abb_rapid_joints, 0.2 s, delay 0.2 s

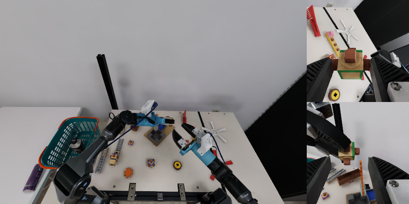R joints 24 43 -26 -40 -20 43, 258 -108 313, 79 61 5, 61 -79 -9, 58. L joints -31 87 -83 -52 48 14, 301 -58 313, 28 -85 -45, -52 -53 67, 54. Camera -87 36 853, 70 -2 -71, 1 -100 3
T_ROB_R: MoveAbsJ [23.9,42.6,-25.9,-39.6,-19.6,43.2], vmax, fine, tool0;
T_ROB_R: g_MoveTo 58.2;
T_ROB_L: MoveAbsJ [-31.4,86.7,-83.0,-51.9,48.2,13.9], vmax, fine, tool0;
T_ROB_L: g_MoveTo 53.6;

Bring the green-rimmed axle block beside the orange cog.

T_ROB_R: MoveAbsJ [23.6,43.0,-26.0,-40.7,-19.7,44.2], vmax, fine, tool0;
T_ROB_R: g_MoveTo 59.0;
T_ROB_L: MoveAbsJ [-32.0,87.6,-84.5,-52.6,49.8,14.6], vmax, fine, tool0;
T_ROB_L: g_MoveTo 12.2;
